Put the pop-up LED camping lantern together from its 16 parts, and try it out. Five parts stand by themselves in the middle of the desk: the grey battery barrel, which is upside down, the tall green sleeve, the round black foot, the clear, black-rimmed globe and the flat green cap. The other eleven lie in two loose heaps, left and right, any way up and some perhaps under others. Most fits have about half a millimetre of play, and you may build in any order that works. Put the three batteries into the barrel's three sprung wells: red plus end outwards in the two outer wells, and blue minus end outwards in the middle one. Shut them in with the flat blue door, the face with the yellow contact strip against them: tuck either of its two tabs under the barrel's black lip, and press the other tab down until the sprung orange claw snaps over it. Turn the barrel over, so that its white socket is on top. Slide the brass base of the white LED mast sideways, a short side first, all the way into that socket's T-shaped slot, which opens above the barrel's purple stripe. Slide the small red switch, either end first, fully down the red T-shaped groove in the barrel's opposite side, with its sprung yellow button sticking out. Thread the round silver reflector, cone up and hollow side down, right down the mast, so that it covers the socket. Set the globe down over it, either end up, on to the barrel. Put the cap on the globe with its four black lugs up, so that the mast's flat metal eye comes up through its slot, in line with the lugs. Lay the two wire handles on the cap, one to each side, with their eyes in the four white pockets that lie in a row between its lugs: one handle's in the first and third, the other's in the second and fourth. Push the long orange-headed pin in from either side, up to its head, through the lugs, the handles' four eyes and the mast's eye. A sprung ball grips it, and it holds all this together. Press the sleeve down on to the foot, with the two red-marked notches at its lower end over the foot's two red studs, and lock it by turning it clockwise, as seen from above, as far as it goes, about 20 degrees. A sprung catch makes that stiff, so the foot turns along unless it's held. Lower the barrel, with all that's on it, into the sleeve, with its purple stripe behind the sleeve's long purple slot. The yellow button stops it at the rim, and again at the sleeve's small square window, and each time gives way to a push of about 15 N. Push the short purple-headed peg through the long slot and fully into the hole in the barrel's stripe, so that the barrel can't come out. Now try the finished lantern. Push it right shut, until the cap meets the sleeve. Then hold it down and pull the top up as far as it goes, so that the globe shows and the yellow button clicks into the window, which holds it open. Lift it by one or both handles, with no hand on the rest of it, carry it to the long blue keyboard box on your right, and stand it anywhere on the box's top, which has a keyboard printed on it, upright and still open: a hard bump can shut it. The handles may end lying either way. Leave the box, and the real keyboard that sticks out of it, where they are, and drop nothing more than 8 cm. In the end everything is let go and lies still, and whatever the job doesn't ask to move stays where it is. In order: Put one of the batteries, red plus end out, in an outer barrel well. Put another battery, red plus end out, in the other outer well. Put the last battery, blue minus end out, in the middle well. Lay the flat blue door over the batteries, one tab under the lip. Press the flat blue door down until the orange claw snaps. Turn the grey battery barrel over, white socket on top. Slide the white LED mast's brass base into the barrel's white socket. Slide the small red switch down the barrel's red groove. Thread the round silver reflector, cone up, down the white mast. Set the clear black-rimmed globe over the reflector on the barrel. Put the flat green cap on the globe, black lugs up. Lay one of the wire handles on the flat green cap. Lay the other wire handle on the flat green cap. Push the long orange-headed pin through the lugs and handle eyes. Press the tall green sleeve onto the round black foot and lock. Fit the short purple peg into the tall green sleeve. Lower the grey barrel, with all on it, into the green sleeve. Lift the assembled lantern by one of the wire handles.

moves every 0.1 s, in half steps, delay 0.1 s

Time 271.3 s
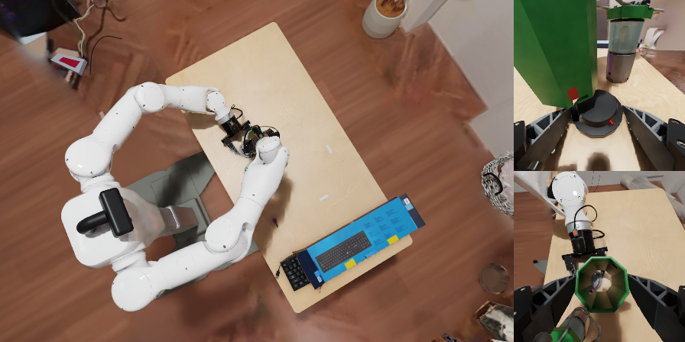C581 R498813331474586544586500551068e484731236 L492851326557545431423500437078e404764351

R476500490500486500490e506504487
R479504489500488500490e507506486
R475504492502490501490
R479504494500490500490
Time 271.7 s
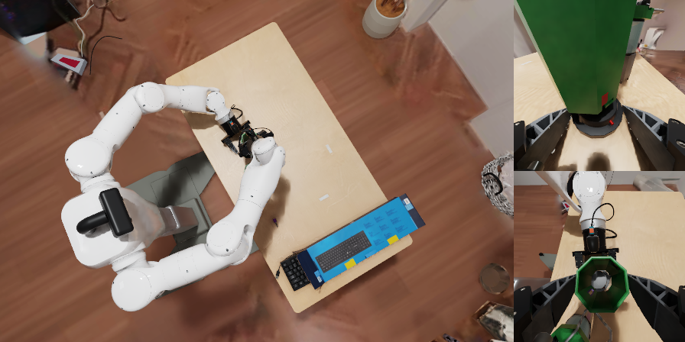C581 R493814329470586541581500559068e485731234 L492851326557545431423500437078e404764351

R488500496
R496502500
R496508503
R499512502
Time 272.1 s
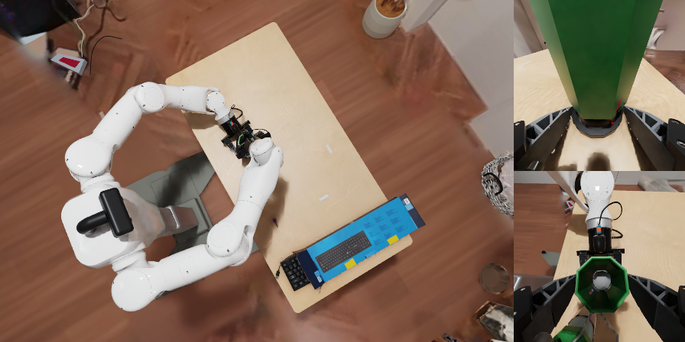C581 R491815328469586540579500561068e485731234 L492851326557545431423500437078e404764351

R497514501
R496510503
R496504503
R496500503
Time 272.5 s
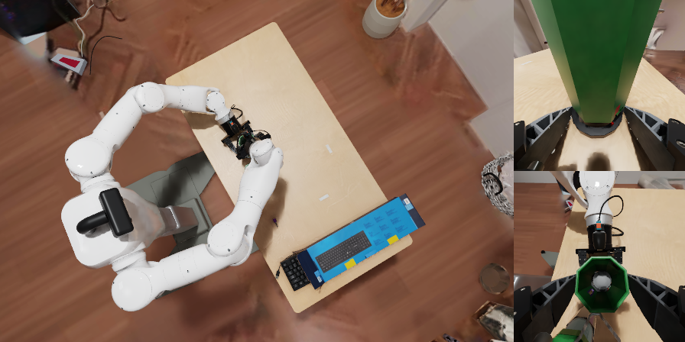C581 R491817327469586540579500561068e485732234 L492851326557545431423500437078e404764351

R498498504
R498498504
R496498503
R496498503
R496498503
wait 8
R502502501
R501504503501498498490
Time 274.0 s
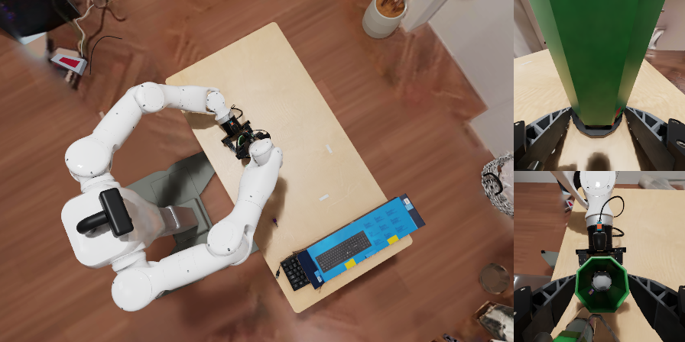C581 R491817328469586540579500562068e485732234 L492851326557545431423500437078e404764351

R501504503
hold
R501504498
R501506498
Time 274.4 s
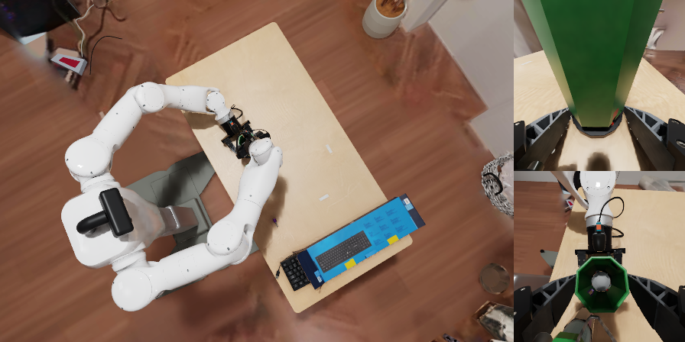C581 R491817328469586540578499562068e485733234 L492851326557545431423500437078e404764351

R501508498
R501508498
R503508499
R500508500
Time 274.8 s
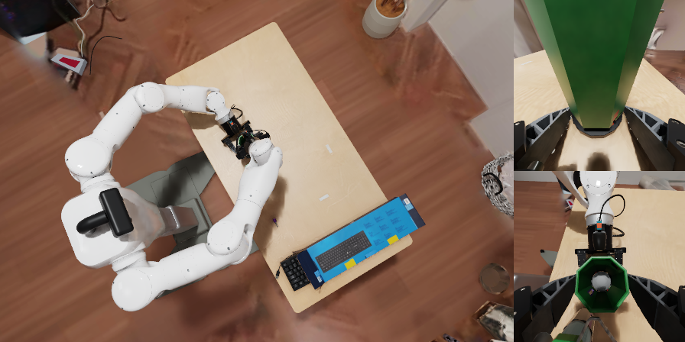C581 R491819328469586540578499563068e485733235 L492851326557545431423500437078e404764351

R500508500
R500508500
R500510500
R500510500
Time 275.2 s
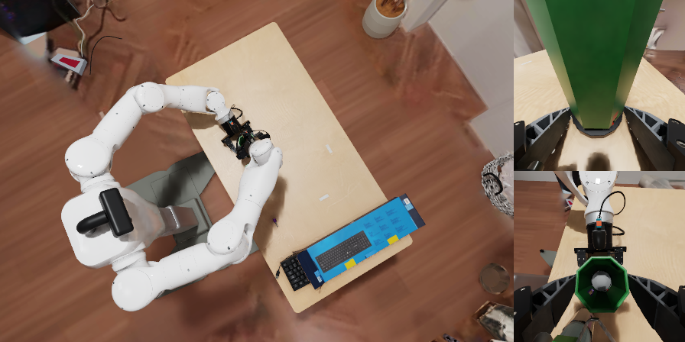C581 R491820328469586540578499562068e485734235 L492851326557545431423500436078e404764351

R500510500
R500512500
R500510500
R500508500
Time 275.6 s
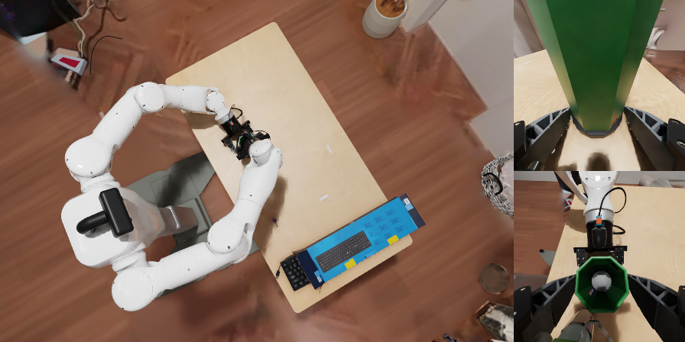C581 R491821328469586540578499562068e484735235 L492851326557545431423500436078e404764351

R500506500
R500504500
R500504500
R500504500
R500504500
R501504498
R501504498
R500504500
R500504500
R501504498
R501504498
R501504498
R501504498
R500502500500502500490
R500502500500504500490
R502502501500512500490
R502502501500520500490
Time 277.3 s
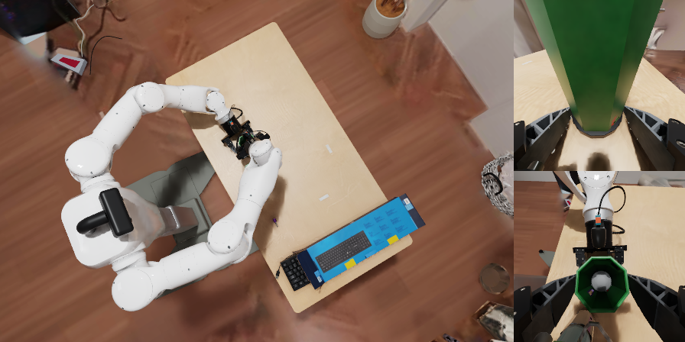C581 R491821328470586541580499561068e485735235 L492851327557545431423500436078e404764351

R501502498500522500490
R501502498500522500490
R501502498500522500490
R501502498500522500490
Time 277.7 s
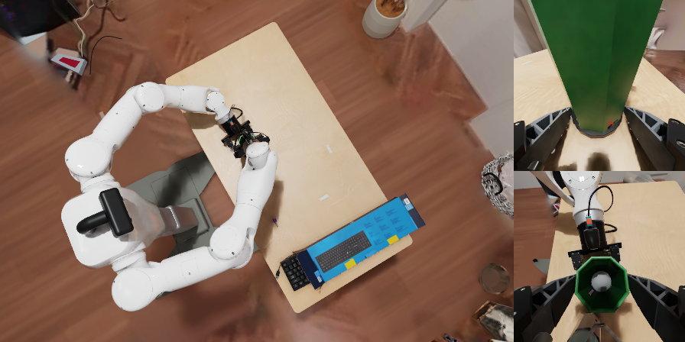C581 R491821329476586545588499547068e486734231 L492851327557545431423500436078e404764351

R501502498500522500490
R501502498500522500490
R501502498500522500490
R501502498500522500490e509520478
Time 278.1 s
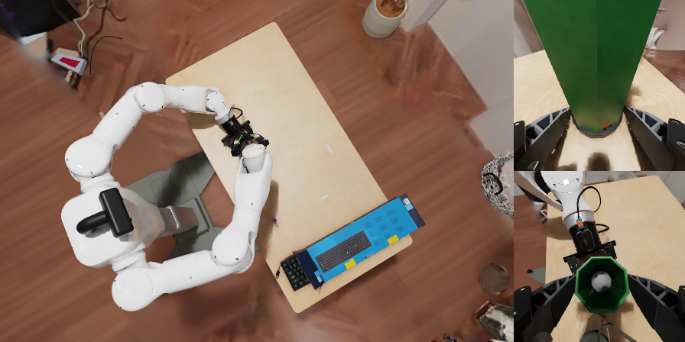C581 R491821329484586548594499533068e488734227 L492851327557545431423500436078e404764351

R501502498500512500490e506518483
hold
R504502497
R504502497
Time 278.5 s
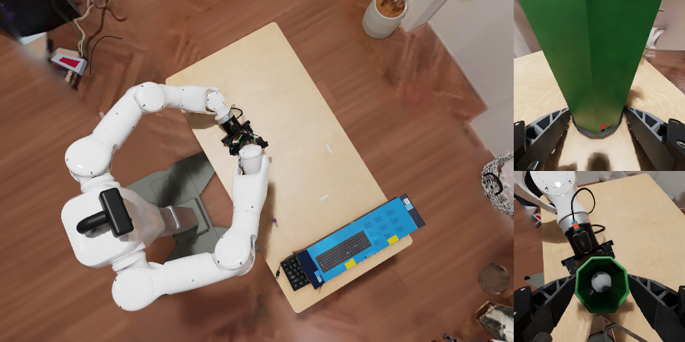C581 R491821329487586549596499526068e489736225 L492851326557545431423500437078e404764351

R504502497
R504502497
R504502497
R504502497
R504502497
R504502497
R504502497
R504502497
R504502497
R504502497
R504502497
R504502497
R504502497
R504502497
R504502497 L502500501500500500514
R504502497 L500500500500500500506
R502502496 L499500502500500500505
R502502496 L497500505
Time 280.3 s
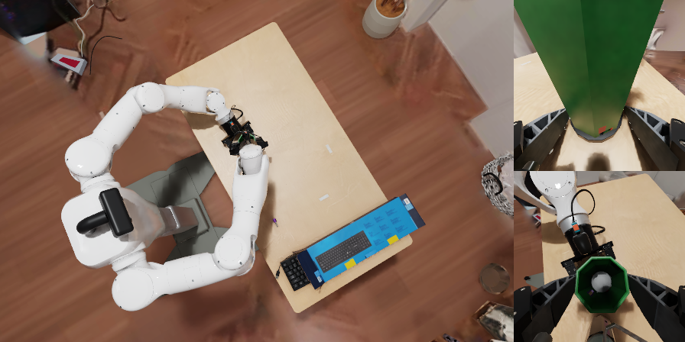C581 R491821329487586549597499526068e489736225 L492851326557544431423500437081e404764351

R504492497500508500490 L482488527
R503482499500514500490 L466474546
R502482501500524500490 L458464557
R496486507502530501490 L459464555
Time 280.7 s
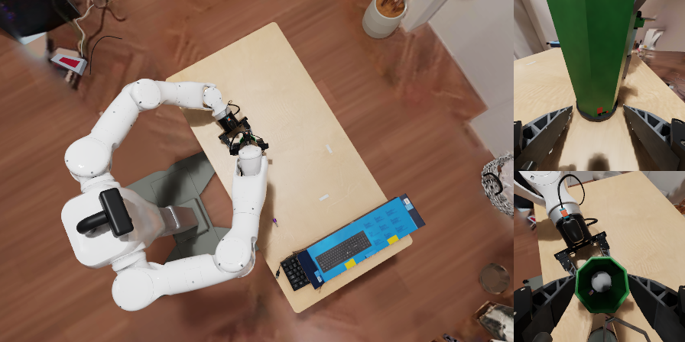C581 R493821328492587549598499518068e489737224 L488848331557545431423499436082e401762353

R492490507504530502490 L461468552
R492492507504526502490 L467472544
R493492505502520501490 L474476534
R493492505502510501490 L487486518
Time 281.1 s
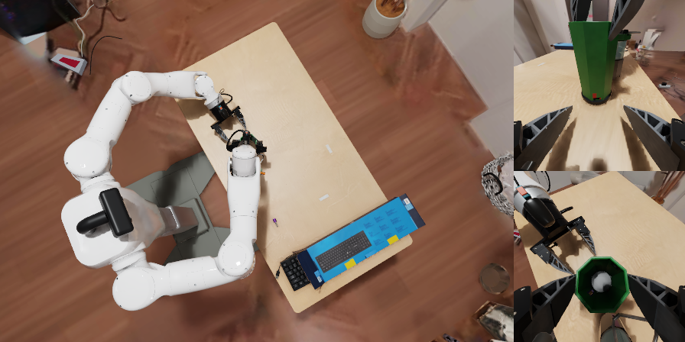C581 R493820328503586550600498497068e490740222 L481842340557545431423500437082e394758357

R495490506502516501490 L496494507
R499490506502530501490e499498506
R494492508502534501490e497500510
R494492508503532499490
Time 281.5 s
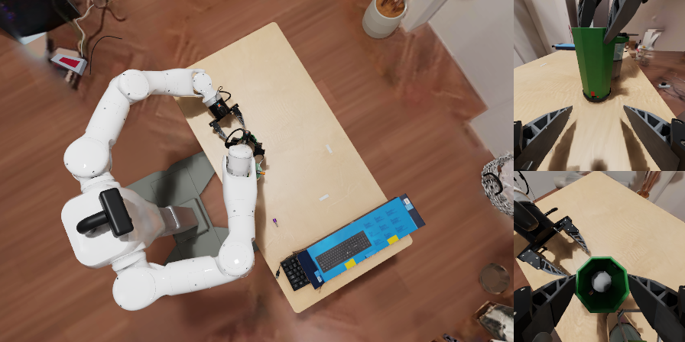C581 R493820328512586549598499479068e490742222 L479841342557545431423500436082e393757357

R492490512504532502490
R493492510502534501490
R493492514503534499490
R492494516502532501490
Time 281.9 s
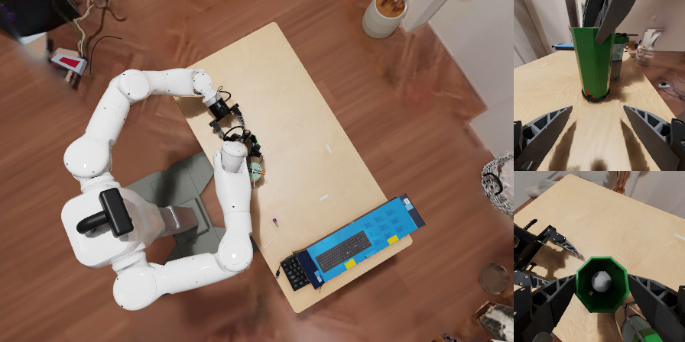C581 R494819329525586545589498454068e488744225 L480841342557545431423500437082e393757357

R493496519502532501490
R497494519504534500490
R496494518504534502490e481526533
R496496516502534501490e479526537
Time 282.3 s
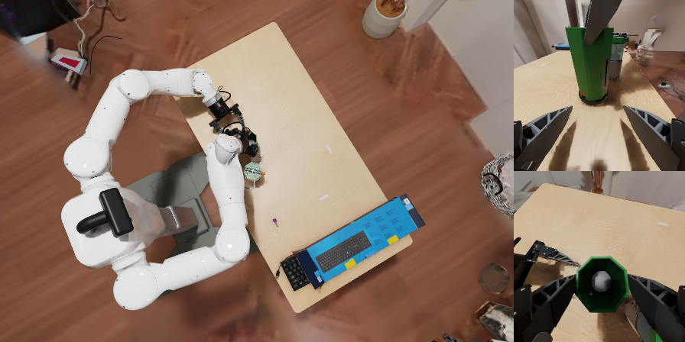C581 R494820331536585538575498434068e486747232 L479841342557545431423500436082e393757357

R496496518502534501490
R496496518502534501490
R497500514502522501490
R496506512502510501490
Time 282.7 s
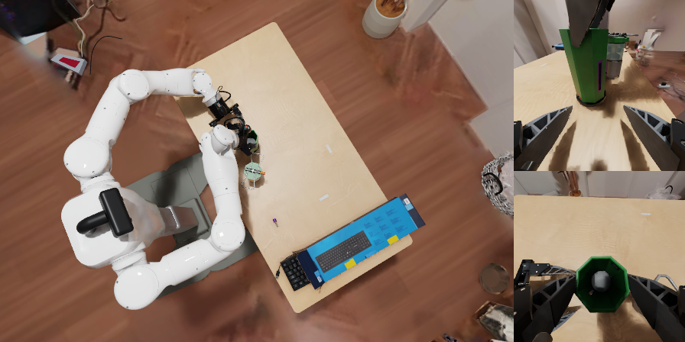C581 R494820333544586528557498418068e481751239 L479841342557545431423500436082e393757358

R498510508502508501490
R496504507
R496500504
R496500503e501488503
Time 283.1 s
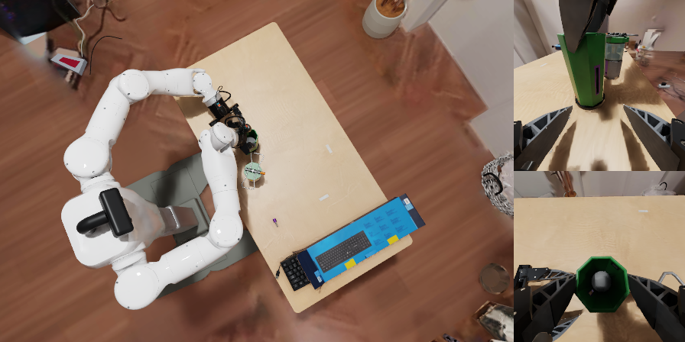C581 R494821334545585526553499415068e480752241 L479841342557545431423500436082e393757358

R496500503e501488503
R496500503
R496500503
R496500503
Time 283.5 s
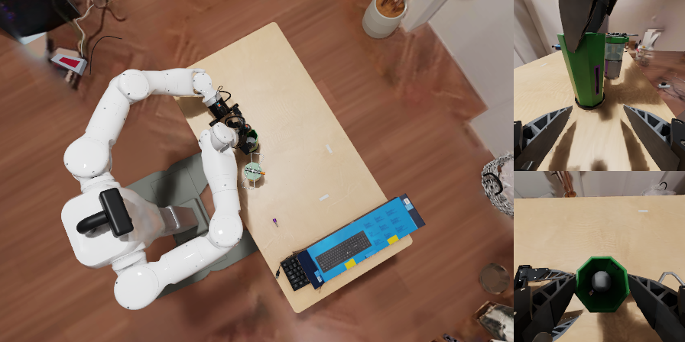C581 R495821334545585526552499415068e480751241 L479841342557545431423500436082e393757358

R496500503
R496500503
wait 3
R498500499500500500514
R500500500500500500511
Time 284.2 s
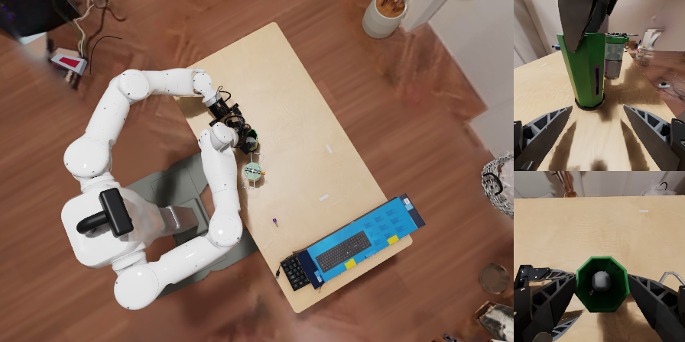C581 R494821334545585527553499415068e480751241 L479841342557545431423500436082e393757358

R500498500500500500508
hold
R503468499 L491454496507510499500
R504440497e509458496 L482410491514518498500
